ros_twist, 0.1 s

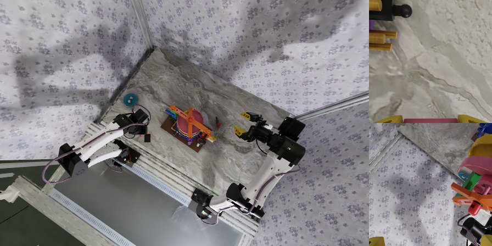R 422 -185 328, 25 82 -52, -79 -14 -59, 58. L 164 267 62, 3 0 -100, 53 -85 1, 31. Camera 168 -44 942, 20 11 -97, 50 -87 0

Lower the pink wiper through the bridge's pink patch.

right_twist: {linear: {x: 0.000, y: 0.000, z: 0.000}, angular: {x: 0.00, y: 0.00, z: 0.00}}
right_gripper: {position: 0.057}
left_twist: {linear: {x: 0.012, y: -0.009, z: 0.021}, angular: {x: 0.01, y: -0.11, z: -0.03}}
left_gripper: {position: 0.000}
